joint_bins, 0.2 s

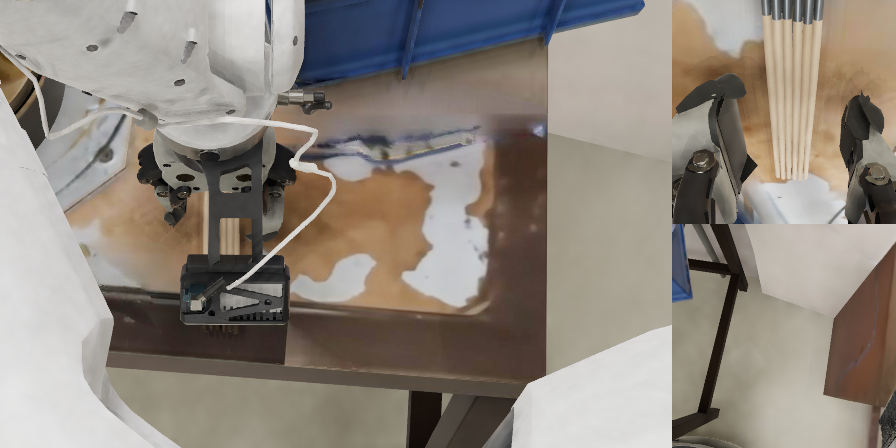R joints -67 -41 79 -135 -50 30 75, 455 -237 298, 81 13 -57, 17 -99 1, 120. L joints -24 -58 64 -101 115 -27 15, 350 261 21, 0 0 -100, -10 99 0, 48. Camera -16 200 845, 40 -3 -92, 7 -100 6

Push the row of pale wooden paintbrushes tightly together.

128 128 128 128 128 128 128 255 109 137 131 107 127 120 128 106
